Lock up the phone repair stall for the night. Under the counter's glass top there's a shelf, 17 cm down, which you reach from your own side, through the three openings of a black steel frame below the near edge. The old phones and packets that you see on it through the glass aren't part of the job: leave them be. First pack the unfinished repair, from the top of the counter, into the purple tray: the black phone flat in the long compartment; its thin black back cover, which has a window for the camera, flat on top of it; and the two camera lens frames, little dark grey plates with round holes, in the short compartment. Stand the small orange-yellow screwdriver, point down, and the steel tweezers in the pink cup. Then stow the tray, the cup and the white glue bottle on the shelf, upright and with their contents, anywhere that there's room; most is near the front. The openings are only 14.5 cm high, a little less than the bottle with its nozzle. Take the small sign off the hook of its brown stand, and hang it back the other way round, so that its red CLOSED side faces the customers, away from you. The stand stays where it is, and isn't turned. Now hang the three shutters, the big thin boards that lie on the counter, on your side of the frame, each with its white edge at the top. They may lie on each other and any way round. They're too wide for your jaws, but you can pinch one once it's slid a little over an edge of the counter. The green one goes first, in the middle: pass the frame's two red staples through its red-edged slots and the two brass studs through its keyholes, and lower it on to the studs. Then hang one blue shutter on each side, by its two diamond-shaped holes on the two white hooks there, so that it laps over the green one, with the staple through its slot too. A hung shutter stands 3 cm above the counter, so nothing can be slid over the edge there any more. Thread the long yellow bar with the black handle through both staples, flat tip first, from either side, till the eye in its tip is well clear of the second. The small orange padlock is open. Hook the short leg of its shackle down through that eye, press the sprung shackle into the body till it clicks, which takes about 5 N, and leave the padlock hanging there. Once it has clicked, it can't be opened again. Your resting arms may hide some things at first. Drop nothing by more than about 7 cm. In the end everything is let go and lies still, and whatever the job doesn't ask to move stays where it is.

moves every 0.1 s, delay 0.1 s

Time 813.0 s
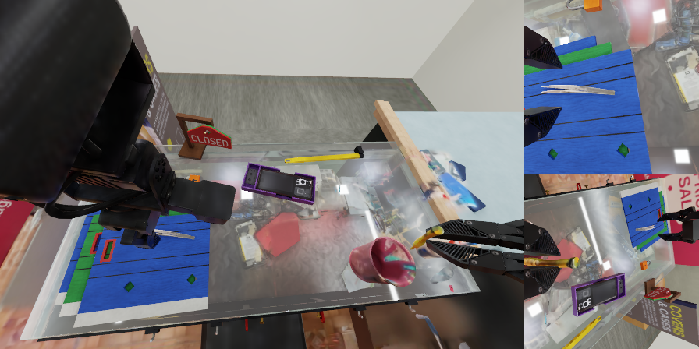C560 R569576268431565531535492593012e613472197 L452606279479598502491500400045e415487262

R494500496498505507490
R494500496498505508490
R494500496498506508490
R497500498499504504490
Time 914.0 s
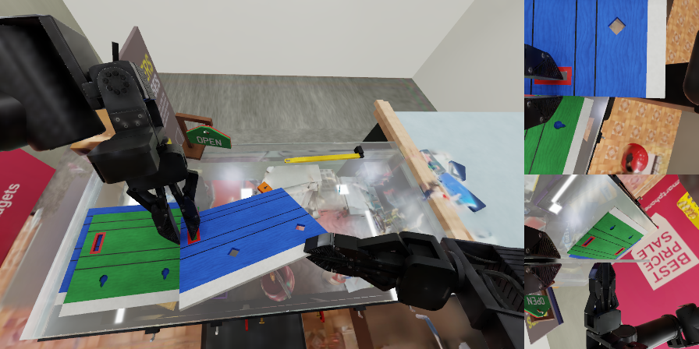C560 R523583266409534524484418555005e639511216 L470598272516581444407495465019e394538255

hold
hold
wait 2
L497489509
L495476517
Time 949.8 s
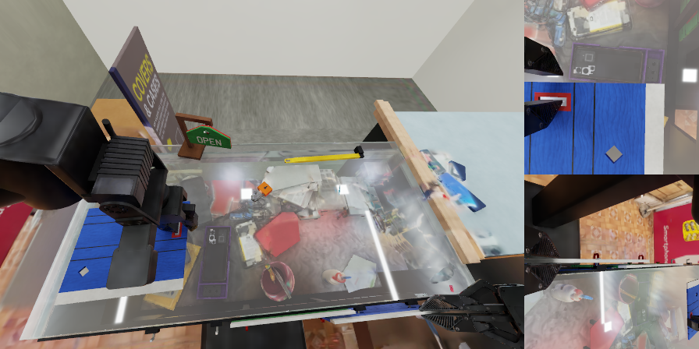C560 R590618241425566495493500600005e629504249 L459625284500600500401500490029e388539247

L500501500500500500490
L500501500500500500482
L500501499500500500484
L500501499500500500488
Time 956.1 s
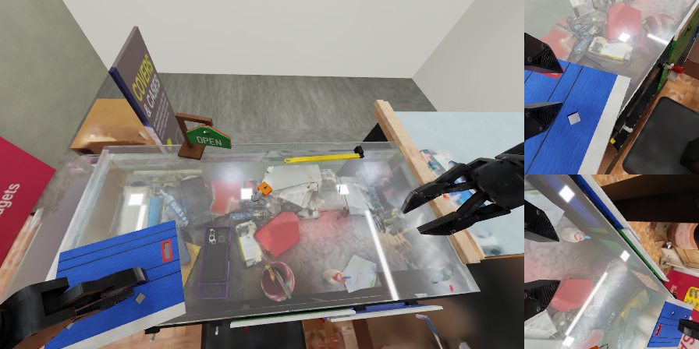C560 R583597282438573472437476574045e631504245 L446614253536589529428546448035e389519169

R488504515509482501500 L482499479508486487500
R489506514508482501500 L482499477507487487500
R489506514508482501500 L481500477507487488500
R490506514508482500500 L482500477507487487500
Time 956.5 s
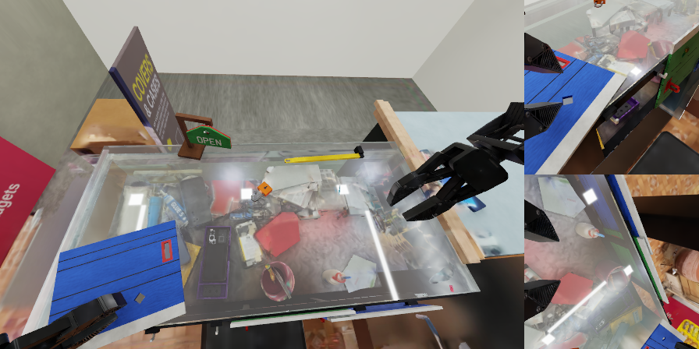C560 R579599288446577467421467552045e629511253 L440613244546576546448565445035e405516151

R490505514507482500500 L484500478507487487500
R490505514507482500500 L483501479507487487500
R489506514508483500500e486513521 L484501480507488487500
R489505515508483500500e486514519 L484502481507488487500
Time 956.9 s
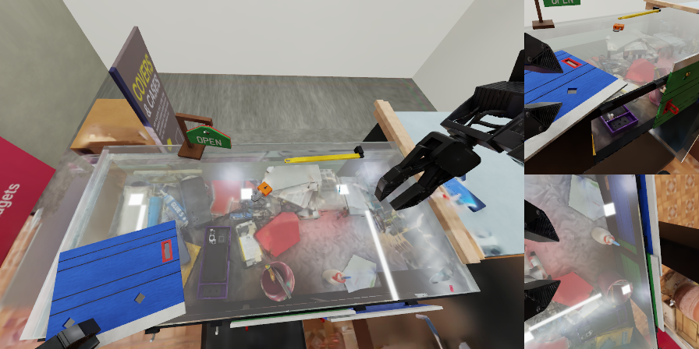C560 R576601294456582463410464526045e622514264 L435613235551560562471579447035e416518143

R489504515508482501500 L485503482507488487500e515519491
R488504515508482501500 L485503482507488487500e513521492
R488504515507483501500 L485503485508488487500
R488503515507482501500 L485505485508488487500
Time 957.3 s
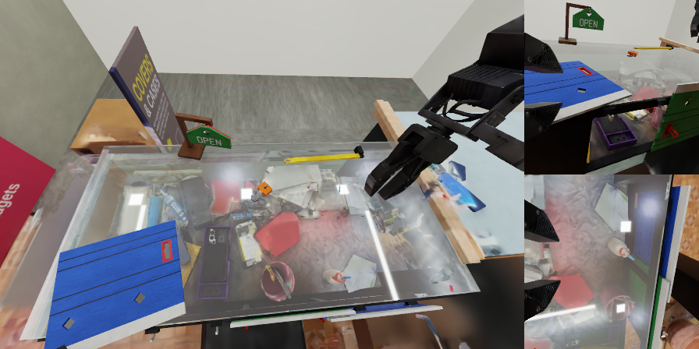C560 R573604299467586463407463498045e616518272 L429613228550542575496588453035e421524140

R489501516507481501500 L486506485508488487500
R492500518509478500500e473479517 L486507486508488487500
R490500519509477500500e479489512 L486508487508489486500
R486500519509479500500 L486508488508489486500
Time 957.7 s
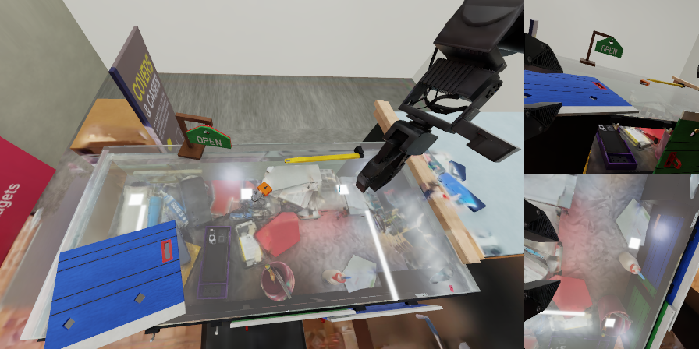C560 R571606305476590464411465472045e607514278 L423614222543523587520592466035e422533140

R486502515508481500500 L485510491507489487500
R488503513507482501500 L486511491507490487500
R487503513506482501500e488488504 L488510493507492489500
R488503514506481500500e485481504 L490509495506493490500
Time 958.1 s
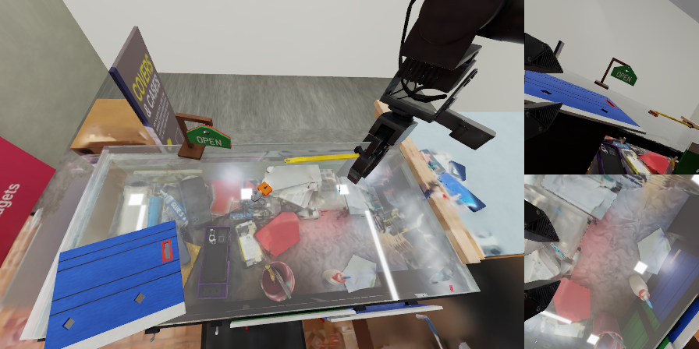C560 R566607313485594470422469445045e603513281 L417617217532506595542589480035e420543143

R495503515507481498500 L495506499503496495500
R495503515507482499500 L500504501
R493503514507482499500e489485501
R493503514506481499500e488484501
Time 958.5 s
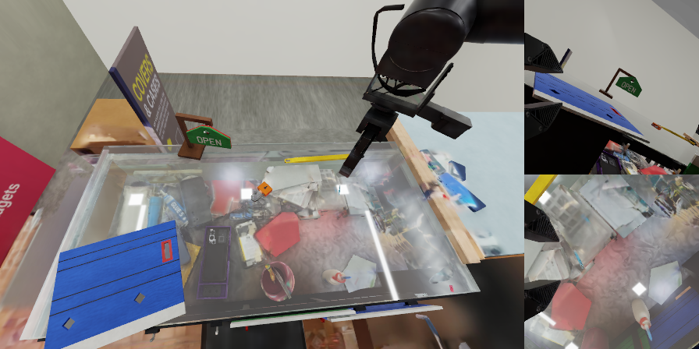C560 R563609319492597477440477423045e598508282 L415619216528500596548587486035e419548145

R497502516506481498500
R495503515506482499500
R493504515506482499500 Le506504499
R494504515506482499500 Le506505498
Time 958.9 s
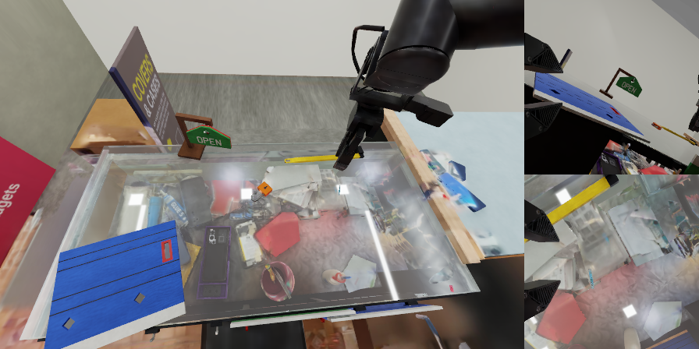C560 R560610327499599485463486408045e595504282 L416619216528500596548587486035e419549144

R494503515505481499500
R495503515505482499500
R497502509503490500500
R498502506502492500500
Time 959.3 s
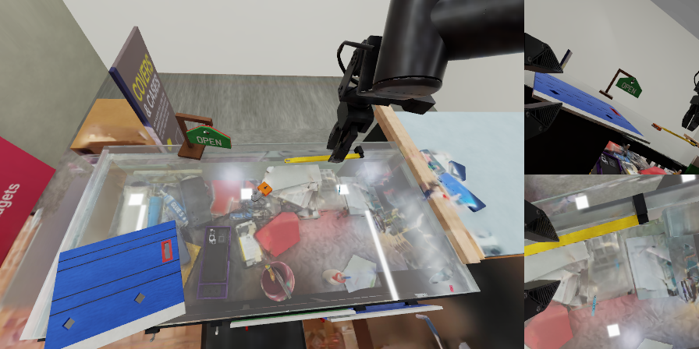C560 R557611333502600493487493401045e593503283 L415619216528500596548587486035e421549144

R498502509502490499500e495495500
R498502508502491499500e495495500
R500500508502493499500
R501500504501496500500
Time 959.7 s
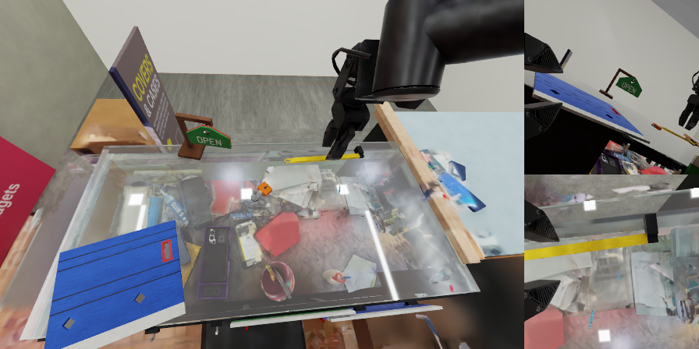C560 R556612336503600497500497400045e592502283 L415619216528500596548587486035e421550144

R500501504501496500500
R500501506502494500500
R499501506502493499500
R500501504501495499500 Le504504499
